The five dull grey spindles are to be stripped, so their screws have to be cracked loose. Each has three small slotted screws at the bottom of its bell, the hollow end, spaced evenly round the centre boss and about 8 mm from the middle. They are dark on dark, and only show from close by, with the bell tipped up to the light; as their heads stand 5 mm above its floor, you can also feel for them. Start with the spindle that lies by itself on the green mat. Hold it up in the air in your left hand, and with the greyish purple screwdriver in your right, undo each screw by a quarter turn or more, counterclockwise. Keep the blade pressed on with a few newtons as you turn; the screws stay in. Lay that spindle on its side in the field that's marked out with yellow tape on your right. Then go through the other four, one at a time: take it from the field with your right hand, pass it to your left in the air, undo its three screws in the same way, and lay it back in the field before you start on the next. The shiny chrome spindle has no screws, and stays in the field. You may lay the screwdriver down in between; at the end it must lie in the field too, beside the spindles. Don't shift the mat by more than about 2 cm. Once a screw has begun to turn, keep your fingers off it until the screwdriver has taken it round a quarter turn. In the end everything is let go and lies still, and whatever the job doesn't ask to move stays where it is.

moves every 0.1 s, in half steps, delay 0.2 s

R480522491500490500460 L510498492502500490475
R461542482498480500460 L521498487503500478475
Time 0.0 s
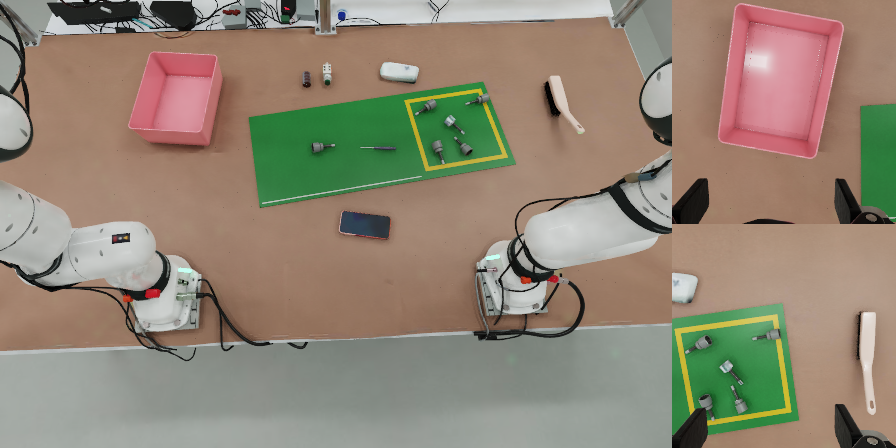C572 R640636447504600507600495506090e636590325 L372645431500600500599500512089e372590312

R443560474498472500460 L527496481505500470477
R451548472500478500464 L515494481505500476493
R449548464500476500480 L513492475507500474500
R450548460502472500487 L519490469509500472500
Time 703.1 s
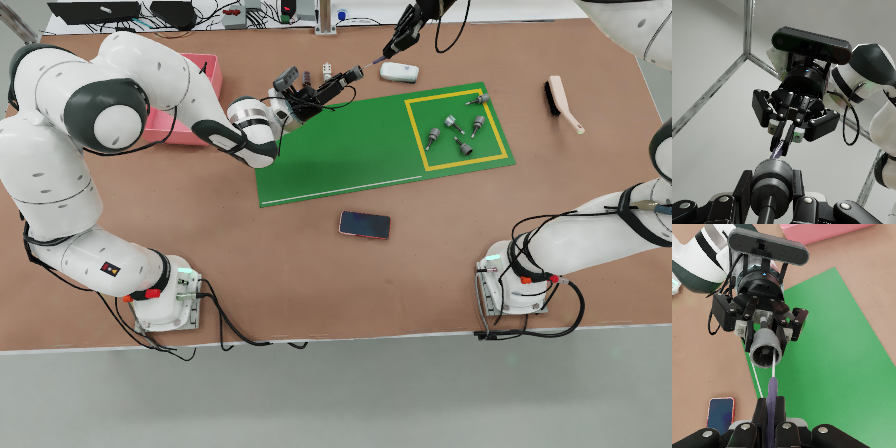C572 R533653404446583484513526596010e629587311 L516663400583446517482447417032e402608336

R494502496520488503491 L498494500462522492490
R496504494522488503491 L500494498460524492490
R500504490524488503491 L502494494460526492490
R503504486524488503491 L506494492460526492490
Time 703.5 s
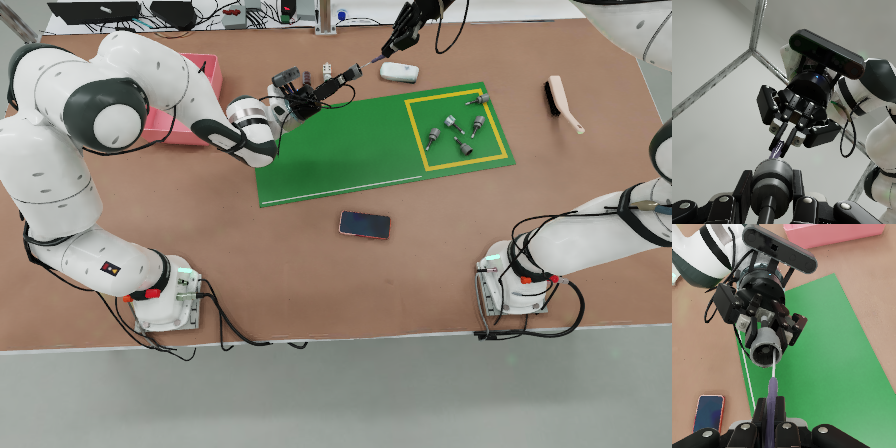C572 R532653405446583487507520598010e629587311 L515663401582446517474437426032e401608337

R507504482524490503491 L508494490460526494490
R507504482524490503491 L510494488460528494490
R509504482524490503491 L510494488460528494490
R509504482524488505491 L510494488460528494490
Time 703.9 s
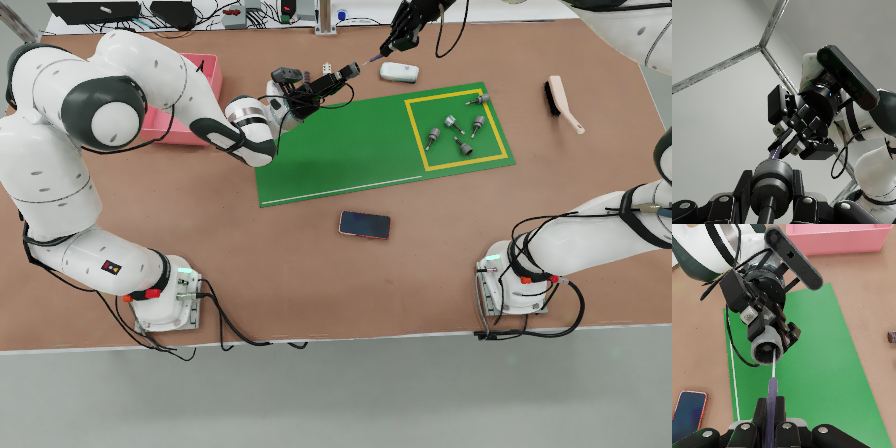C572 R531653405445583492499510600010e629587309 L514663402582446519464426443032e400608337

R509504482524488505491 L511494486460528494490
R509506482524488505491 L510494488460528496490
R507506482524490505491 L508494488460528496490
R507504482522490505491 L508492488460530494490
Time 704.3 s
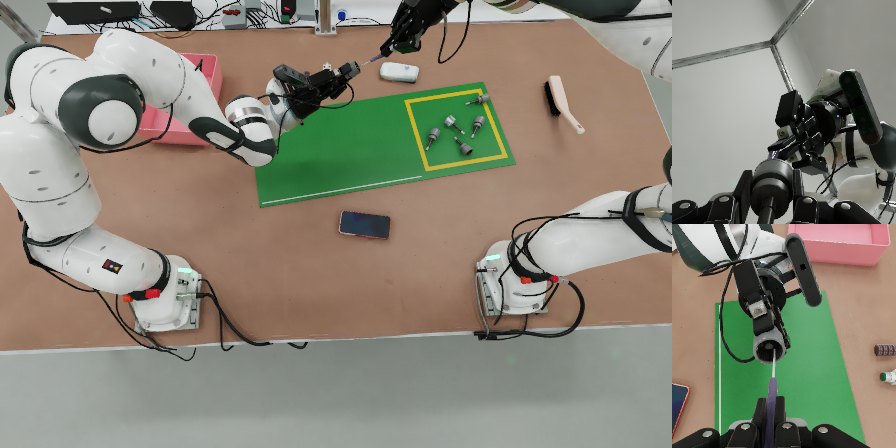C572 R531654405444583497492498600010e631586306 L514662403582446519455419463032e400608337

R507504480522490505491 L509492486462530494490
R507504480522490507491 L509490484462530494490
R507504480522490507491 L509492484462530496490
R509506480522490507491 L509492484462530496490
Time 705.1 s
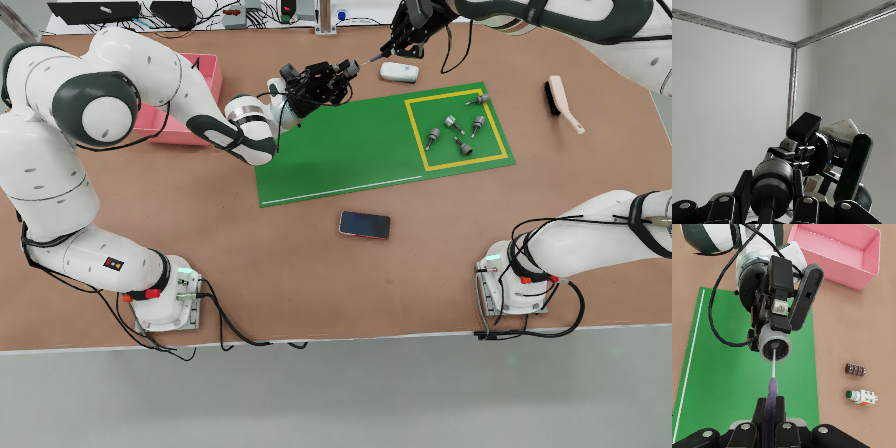C572 R531654406441581508479475595010e634586300 L513663404582447522444418510032e398608338

R509506480522488507491 L511492484464532496490
R509504480514492507491 L511492482474526497490
R509504480508498504491 L511490480486520499490
R509502480 L511490480494514502490
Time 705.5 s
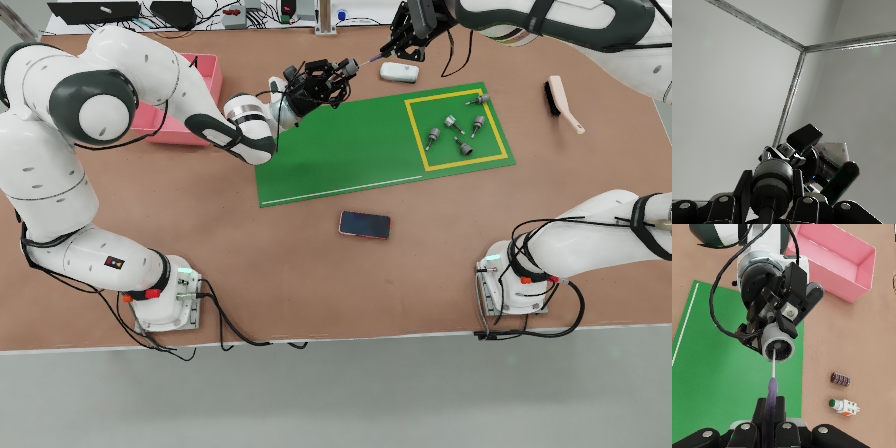C572 R531654406439578513474465590010e635586298 L513663405583448522444423531032e397608338

R509504480 L511490482498512502490
R509504482 L511490482500510502490
R509504482 L511490482500510502490
R509504482 L511490482500510502490
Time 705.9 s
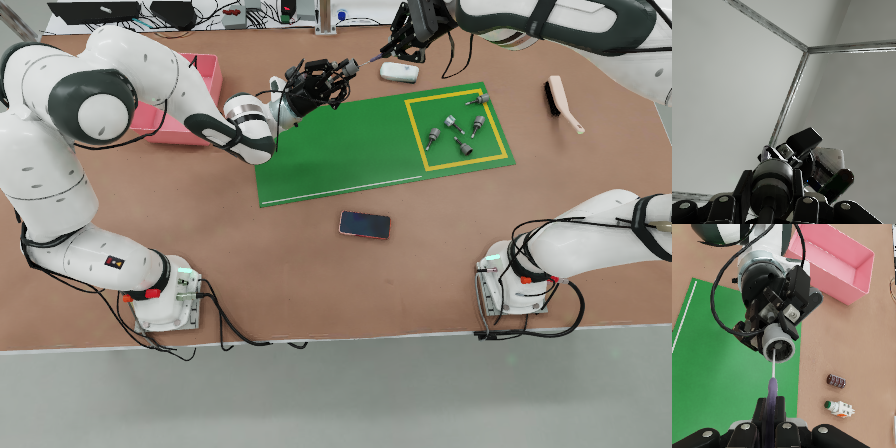C572 R531654405439578513473464589010e635586297 L513663405583448521444425534032e397608339

R509504482 L511490482500510502490
R511502482 L511490482500510502490
R515500485 L511490482500510502490
R521496485 L511490482500510502490
R529492487 L511490482500510502490
R534488489 L511490482500510502490
R540484492 L511492484500510502490
R542482494 L509494486500508502490
R544484496 L504498488
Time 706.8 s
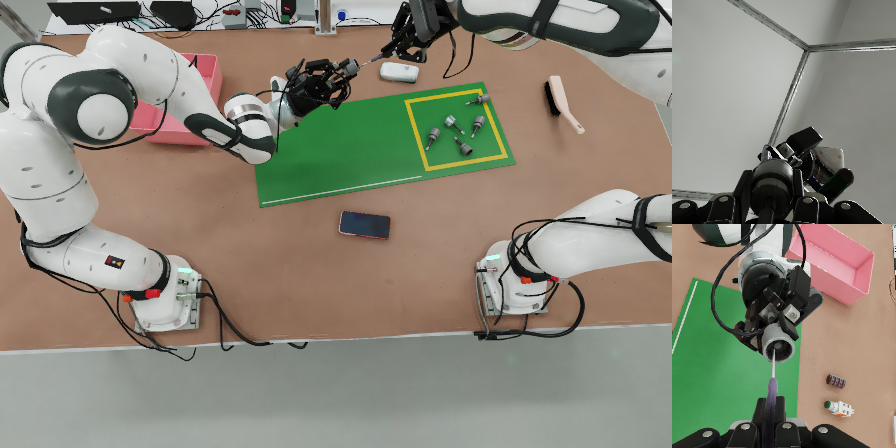C572 R532654405438578513473464589010e636586297 L514662404583448520444425535032e397608339

R542486500 L500502492
R542488498 L494504498
R538490496 L488504509
R536490494 L486504511
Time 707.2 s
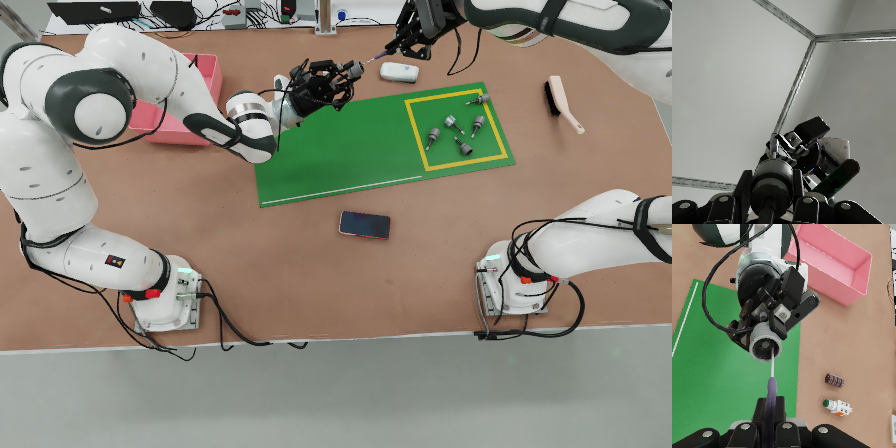C572 R534652405438577513474463589010e637586296 L516661401584448516446424537032e396608339

R534492489 L488504507
R533492485 L492506500
R533488479488508499491 L496506492496500500490
R535484475476514497491 L501506488494502500490
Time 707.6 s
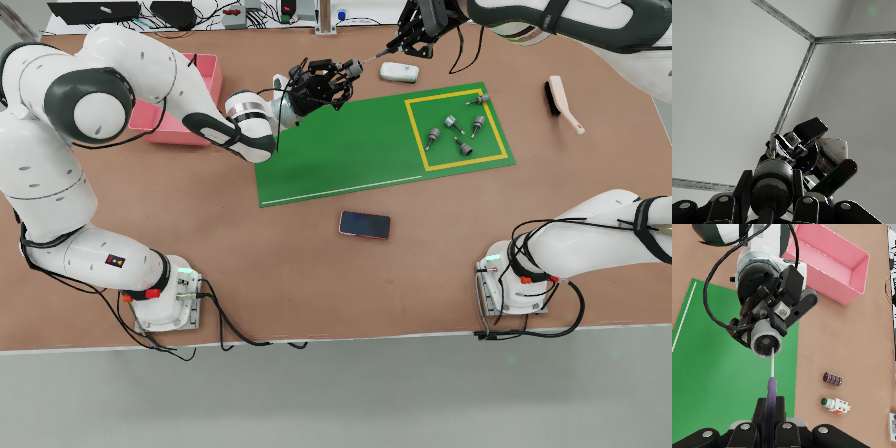C572 R535651406438577514474463589010e637586296 L515661402584448517446424536032e396608339

R535484477476514497491 L500502490494502500490
R535482481472520495491 L502500488492504498490
R533484485466524493491 L505500486490504498490
R530490489460528490491 L504498488492504498490
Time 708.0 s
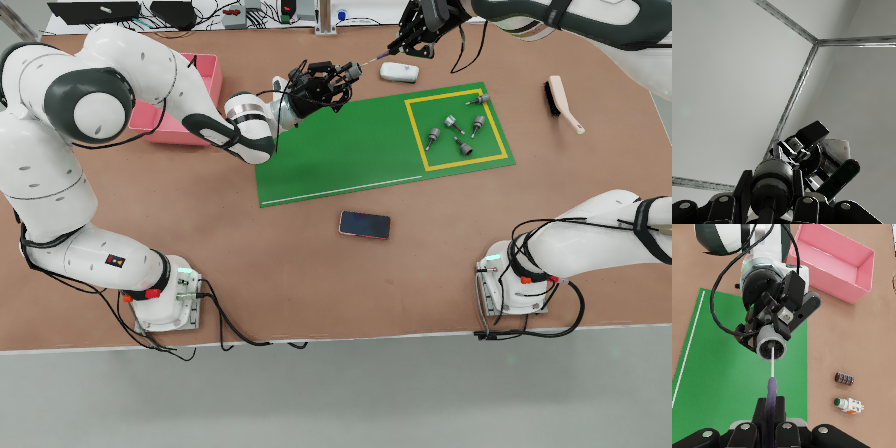C572 R535650403438578509477471593010e637586296 L515663402584449518447425539032e396608339

R528494495458528488491 L504498490
R522500503458528488491 L502496494
R516506509456528488491 L502496494
R516508511457528486491 L502496494
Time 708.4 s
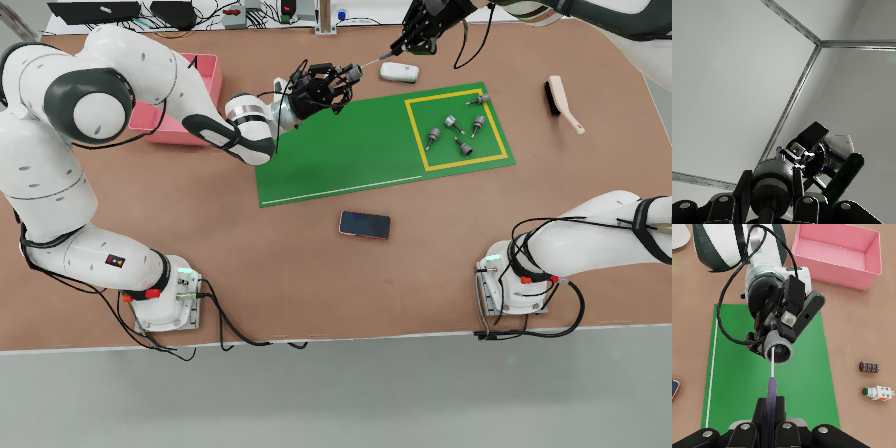C572 R536647400440580502488489599010e637586297 L515663401584449517447427543032e396608339

R517508513457528486491 L502496494
R519504513457530486491 L502496496
R521500513457530486491 L500496498
R524498511468522489491
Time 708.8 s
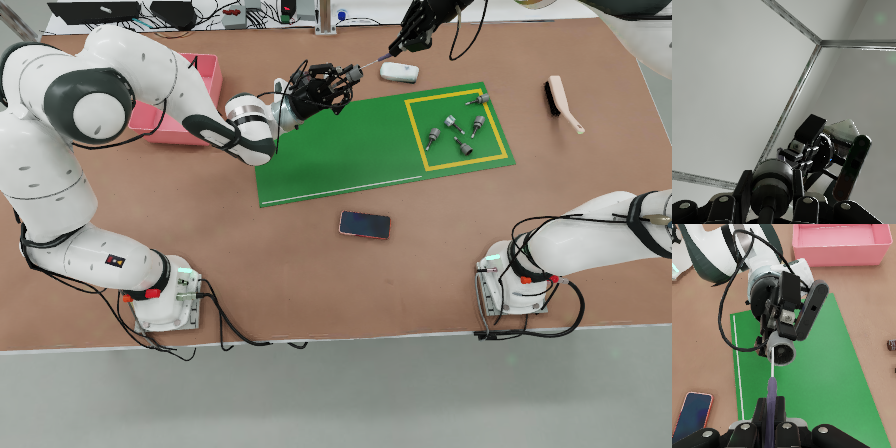C572 R535648400442581492500511599010e634586302 L516663400584449517447427543032e396608339

R524498509480514491491 L498496500
R524498507490508494491 L498496502
R526498501494506494491 L498496500
R526496499494504496491
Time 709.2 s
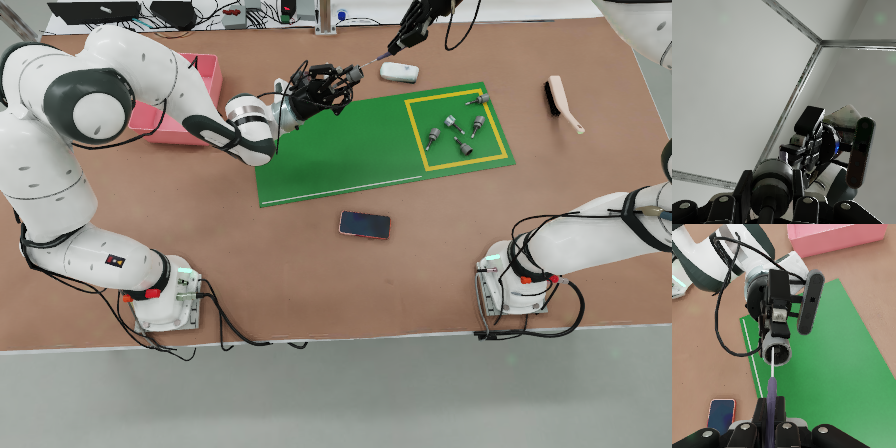C572 R534649402443581485509524597010e631586307 L516663400584449517447427543032e396608339

R524496499496504496491
R518498501
R510500498
R504500494
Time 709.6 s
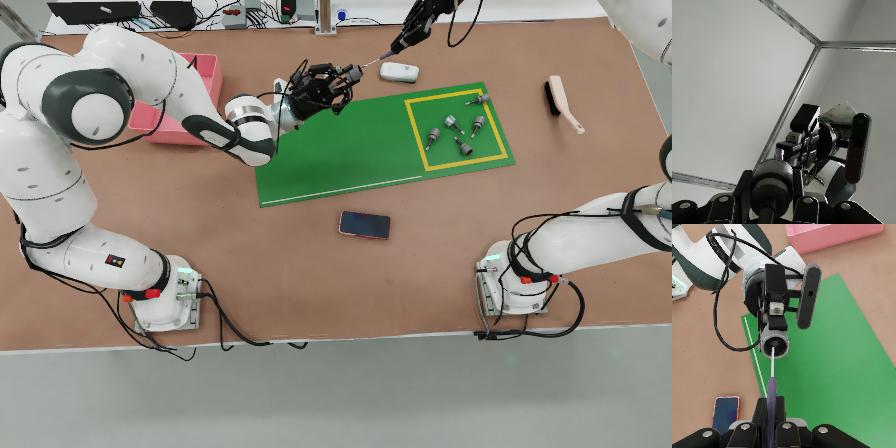C572 R537648402444581484512527596010e631586308 L515663400584449518447427543032e396607338

R502500494
R500500494
R502500494
R502500496
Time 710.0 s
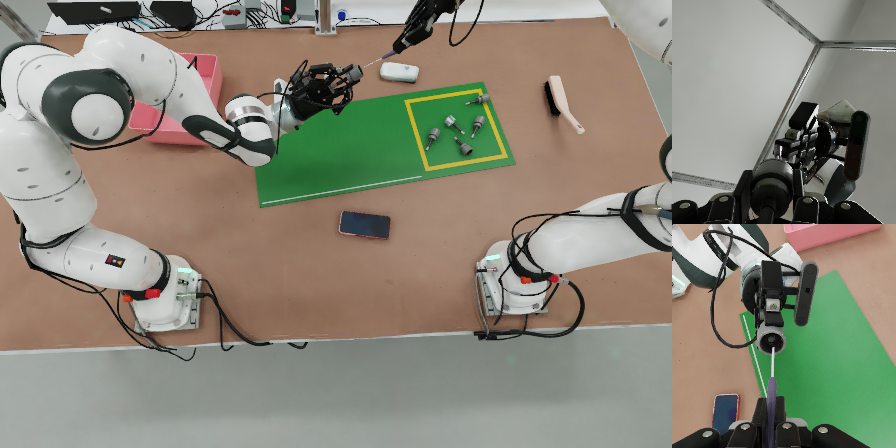C572 R537648402445582484512527596010e631586308 L516662400584449518447427543032e396607338

R502502496
R502504498
R502504498
R502504498
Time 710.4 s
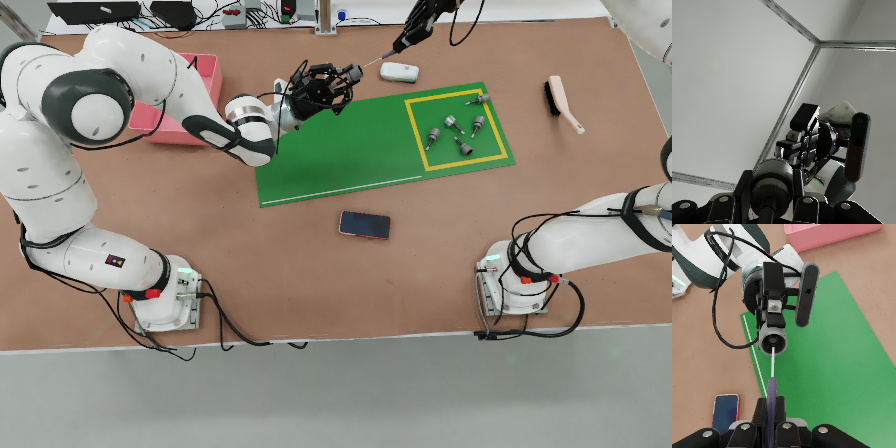C572 R537648402445582484512527596010e631586307 L516662400584449518447427543032e396607338

hold
hold
hold
hold
hold
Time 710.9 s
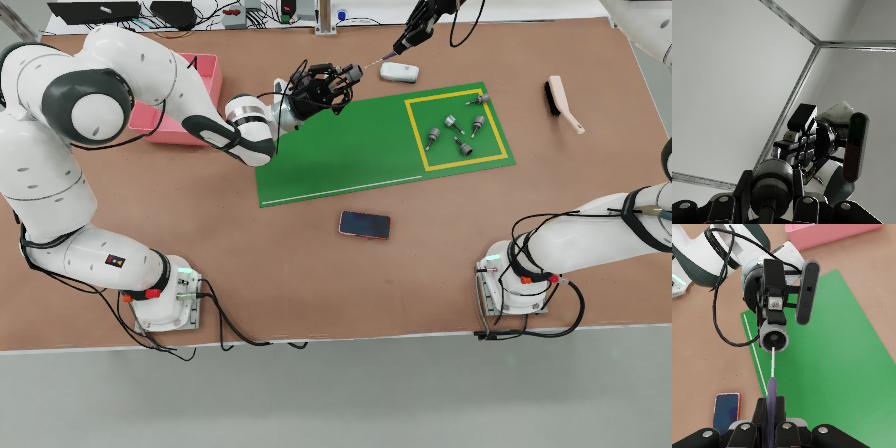C572 R538648402445582484512527596010e631586307 L515662400584449518447427543032e396607338

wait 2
R494500502
R488502501
R482504501500502498491
R480506501
R480506503
R482508507500502496491
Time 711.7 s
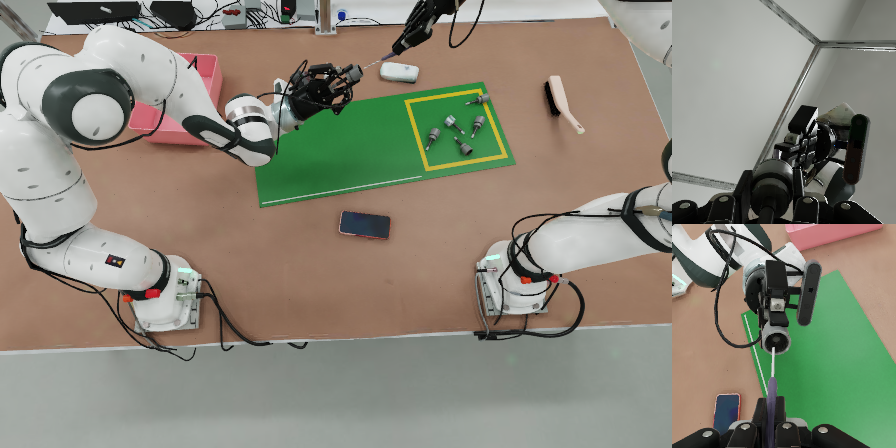C572 R537648401445582484512527596010e631586307 L515663400584449518447427543032e396607338

R484508511
R483508517
R483506519
R483506523
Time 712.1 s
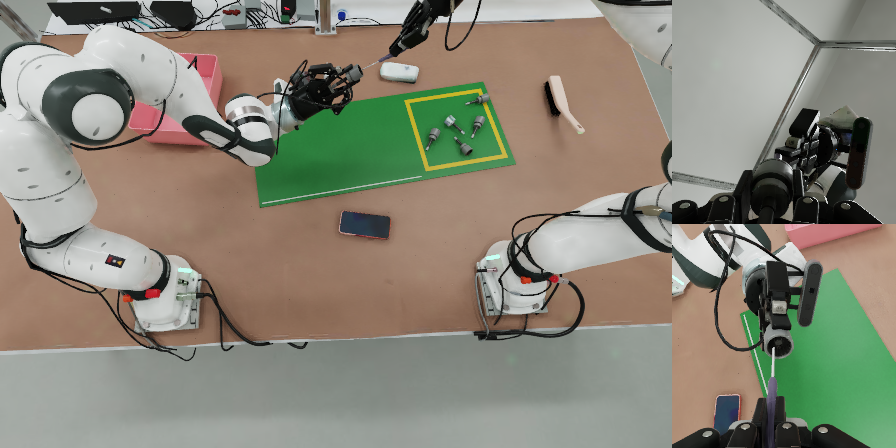C572 R535648400446583485513526596010e631586307 L515663400584449518447427543032e396607338

R483506523
R483506523
R481504521
R481504519
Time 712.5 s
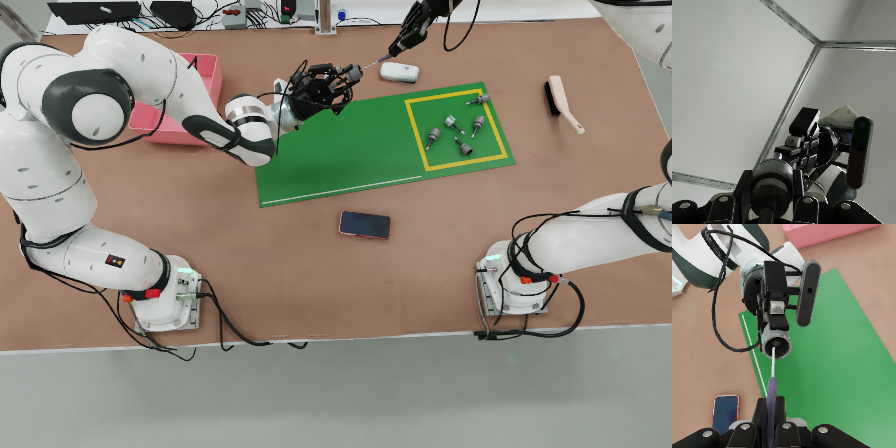C572 R535649401446583485514526596010e631586307 L515663400584449518447427543032e396607338

R481504519
R481504519
R481502519
R483502517
R483502517
R483502517
R485502517
R487500513
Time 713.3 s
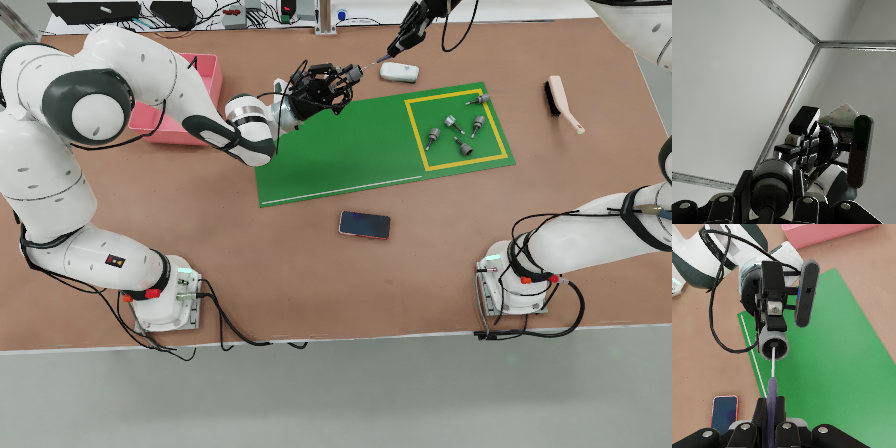C572 R534650401446583485514526596010e630586308 L515663400584449518447427543032e396607338

R492500508
R496498502
R500498496
R504496494
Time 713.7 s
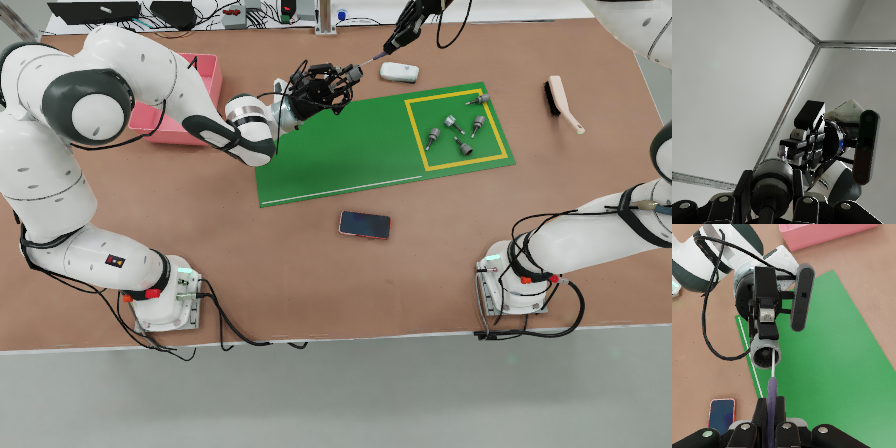C572 R532650404446583485514526595010e629587311 L515663400584449518447427543032e396607338

R506496494
R506498496
R506498496
R506498496
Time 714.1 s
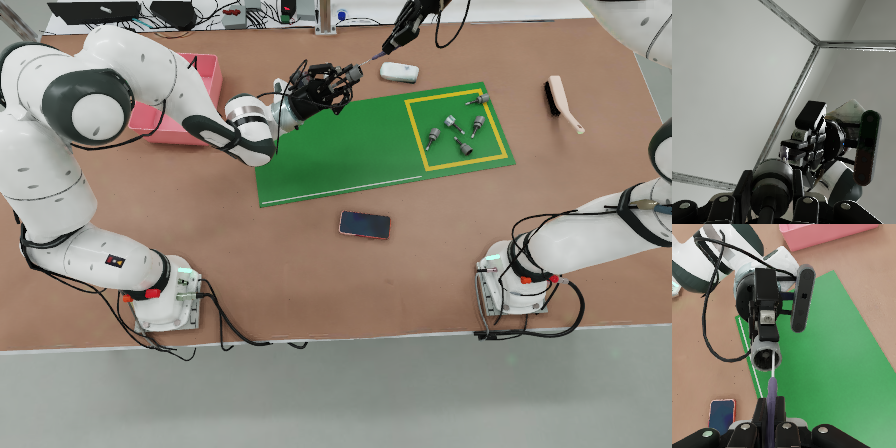C572 R532650404446583485514526595010e629587311 L515662400584449518447427543032e396607338

R506498496
R506498496
R504498496
R504498494
R502500496
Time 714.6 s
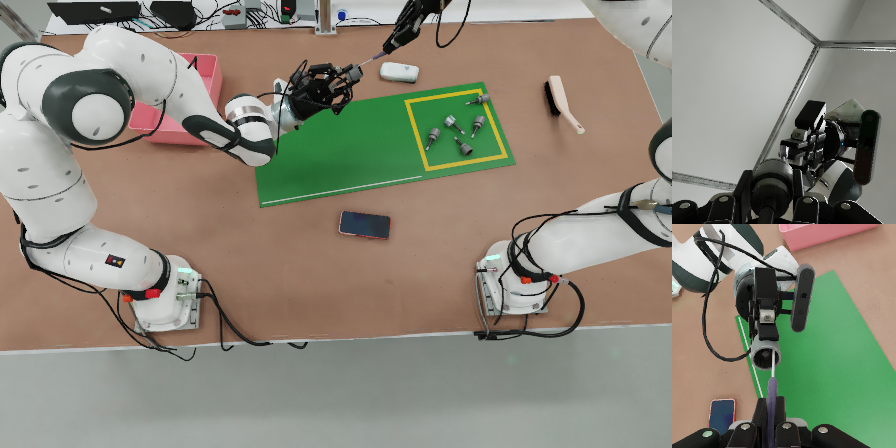C572 R532650404446583485514526595010e629587311 L515662400584449518447427543032e396607338

R502502496
R502502496
R500504496
R500504496
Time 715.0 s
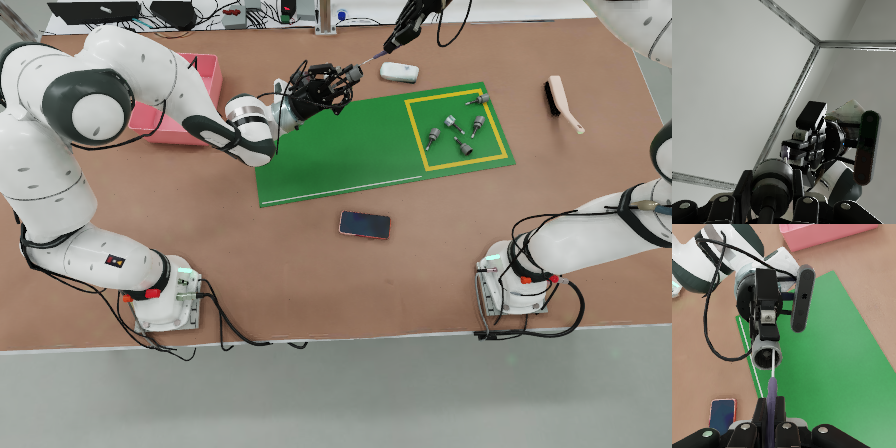C572 R532649404446583485514526595010e629587311 L515663400584449518447427543032e396607338

R500504496
hold
hold
hold
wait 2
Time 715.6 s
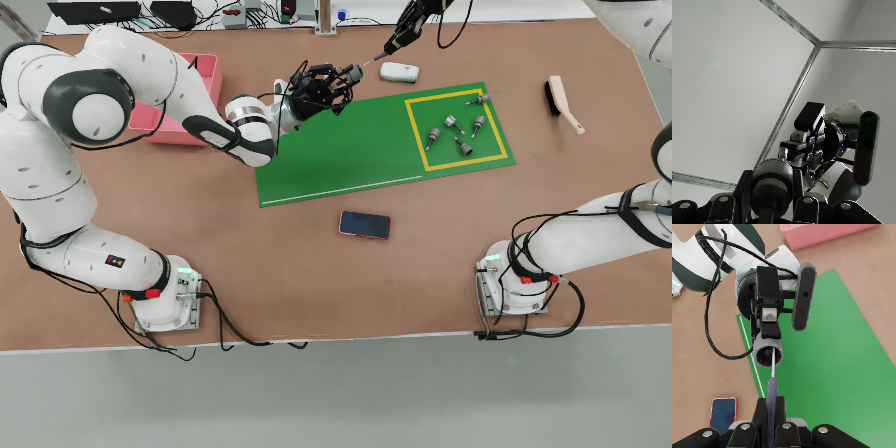C572 R533650403447583484514527595010e629587310 L516663400584449518447427543032e396607338

R498502502
R496504502
R496504502
R494504502
R494504502
R494504502
R494506504
R494506504
R494504504
R494504504
R494502504
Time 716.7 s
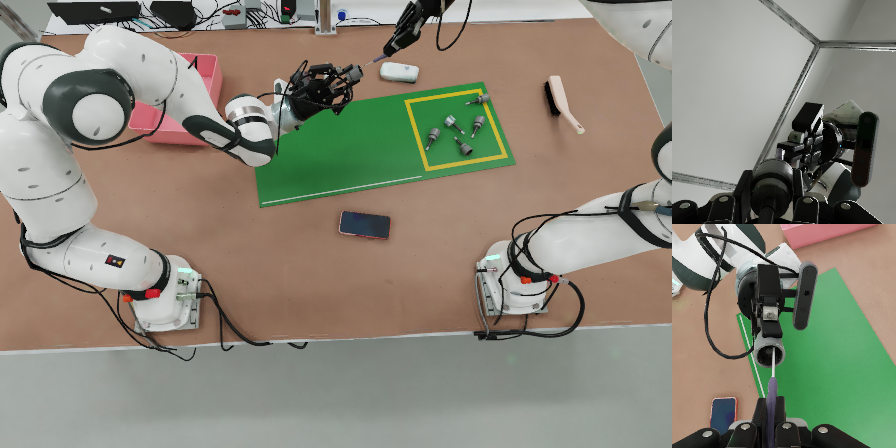C572 R532651403447583485514527595010e629587310 L516663400584449518447427543032e396607338

R494502504
R496502504
R496502502
R496502502
R496502502
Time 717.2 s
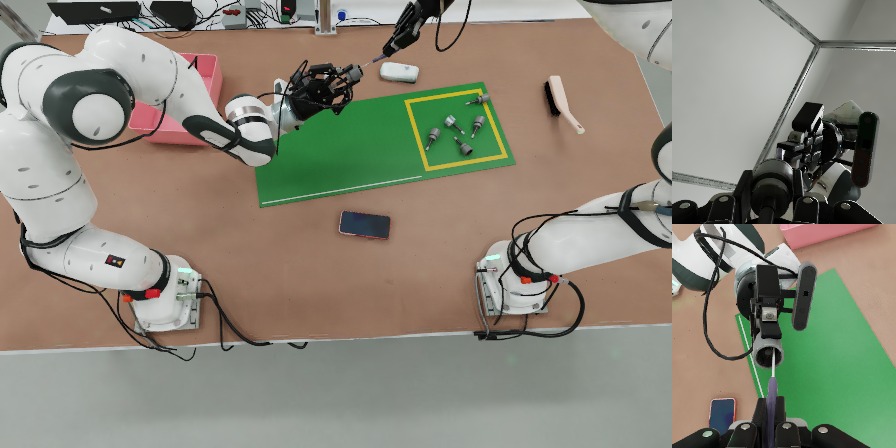C572 R532651403447583485514526595010e629587310 L515663400584449518447427543032e396607338

R496502502
R496502502
R496502502
R496502502
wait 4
R502498502
R508494502
R512488502
R516484503
R514484503
R514482503
R510482500
R508484498
R508484498
R506486498
R504486500
R504488500498498502491
R504488500
R502490500
R502490500
R502490500
R502490500
R502488500
